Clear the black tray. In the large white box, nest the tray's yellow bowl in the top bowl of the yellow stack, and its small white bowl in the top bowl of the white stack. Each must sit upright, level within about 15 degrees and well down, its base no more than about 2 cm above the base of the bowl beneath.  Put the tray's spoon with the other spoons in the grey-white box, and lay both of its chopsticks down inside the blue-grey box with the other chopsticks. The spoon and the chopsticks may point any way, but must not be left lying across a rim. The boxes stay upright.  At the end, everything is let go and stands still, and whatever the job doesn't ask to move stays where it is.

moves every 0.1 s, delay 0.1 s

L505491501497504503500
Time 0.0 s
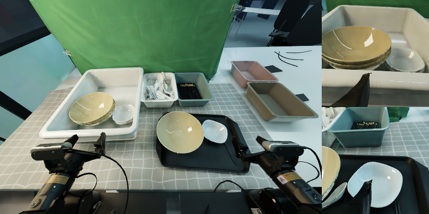C548 R578604301495534594600503505100 L435594300494525597600496507100

L510482503494508506500
L519468508489515512490
L525460512486520517490
L533462518485524521487
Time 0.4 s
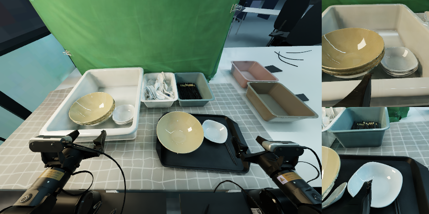C548 R578604301495534594600503505100 L440586301504535594600505494091

L537469521485527524492
L542481522486528526489
L545490521487529526493
L548501517489529526490
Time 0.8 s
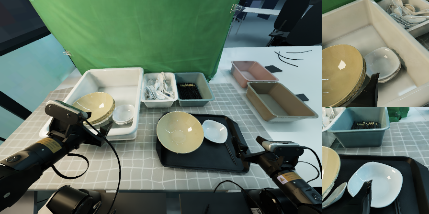C548 R578604301495534594600503505100 L453578307520553582588528461077

L550508513491530527493
L552517504494530527491
L551523498496530527494
L549528491498531526492
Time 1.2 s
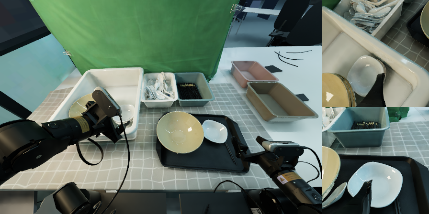C548 R578604301495534594600503505100 L469584308529567568557545431066

L548530486499531525494
L547531481501532525492
L546531477503532524494
L543530473505533523492
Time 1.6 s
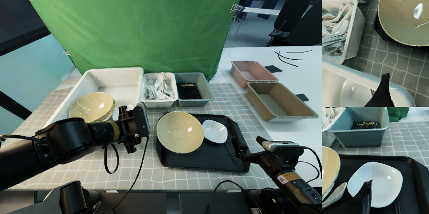C548 R578604301495534594600503505100 L483595302531577556515554417056

L542530470506533523495
L537527469506531521493
L533526469507529519495
L524519476506523514500
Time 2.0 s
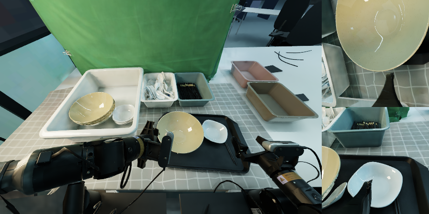C548 R578604301495534594600503505100 L495605292531581549471557423048

L518513482505517511500
L510506490503509506500
L506502496502504503500
L502500500
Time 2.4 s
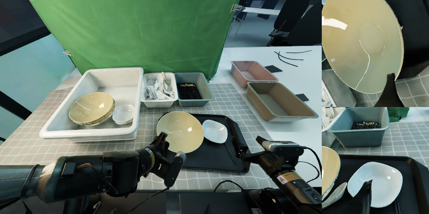C548 R578604301495534594600503505100 L499609288531582547456557431048

hold
hold
hold
hold
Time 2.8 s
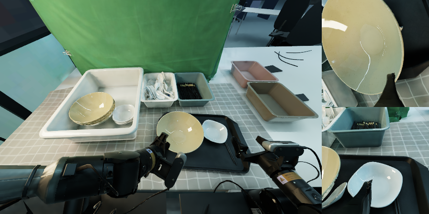C548 R578604301495534594600503505100 L499609288531582548455557431047

hold
hold
hold
hold
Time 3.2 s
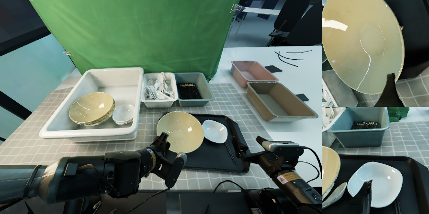C548 R578604301495534594600503505100 L499609288531582548455557431047

L503507504500501500492
L507514508500501500492
L512523513500501499488
L515530517500501499491
L514532516500501499495
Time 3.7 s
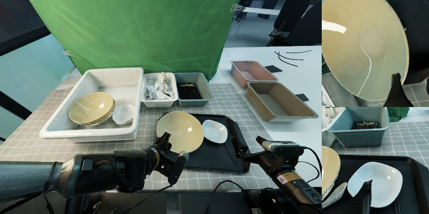C548 R578604301495534594600503505100 L502614292530582548454557432033

L512531515
L508523511
L505518508
L502511504499500499467
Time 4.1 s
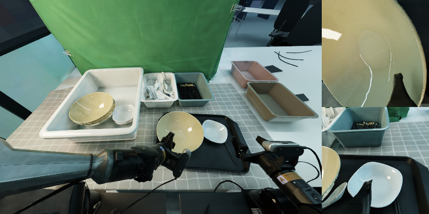C548 R578604301495534594600503505100 L506622296531582549454558432032

L500507501499500499467
L498504499499500499481
L499502499
L501493500
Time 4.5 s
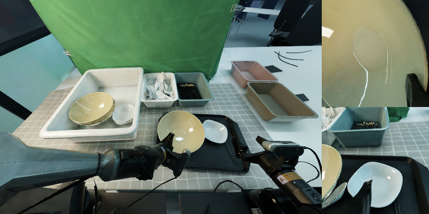C548 R578604301495534594600503505100 L505624297530582548454557432003

L501487500
L500476500
L501465500
L502462502
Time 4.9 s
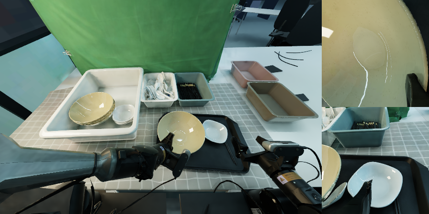C548 R578604301494534594600503505100 L505621296529583547453555431003

L503464502
L504475501
L504483501
L505488502501501497497
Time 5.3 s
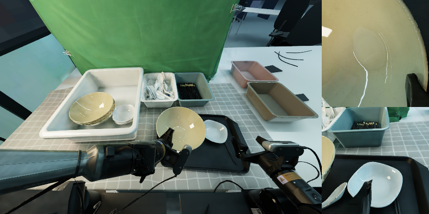C548 R578604301494534594600503505100 L504615296528584547453555431003

L505488502501501497497
L506488502501501496497
L506488502501501496497
L505490502501500497497
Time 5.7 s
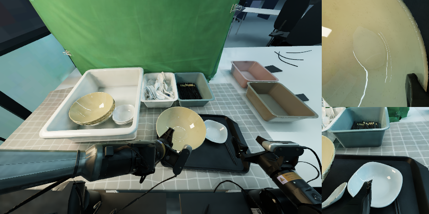C548 R578604301494534594600503505100 L504614296529583547453555431003

L504493501
L502497501
hold
hold
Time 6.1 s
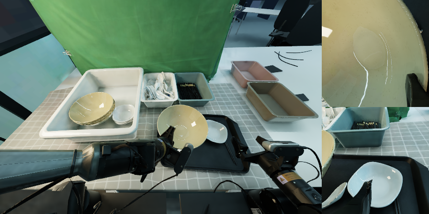C548 R578604301494534594600503505100 L505612296530582548454557432003

hold
L500489504501498499497
L501478508503495498497
L496459517504490497497
L490447524505485496497
L477444531505481497497
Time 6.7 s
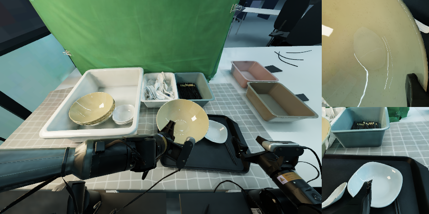C548 R578604301494534594600503505100 L505601301529579554462561430003

L465448535504477498497
L452461538502475499497
L444472539500474500497
L438485538499474500497
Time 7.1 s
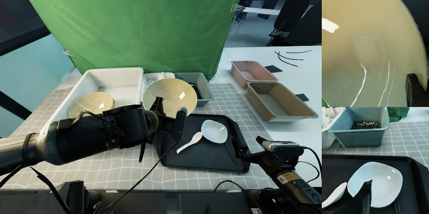C548 R578604301494534594600503505100 L493586313516577562485564425003

L435493536499475501497
L433498532499476501497
L431500528499476501497
L429501522499476501497
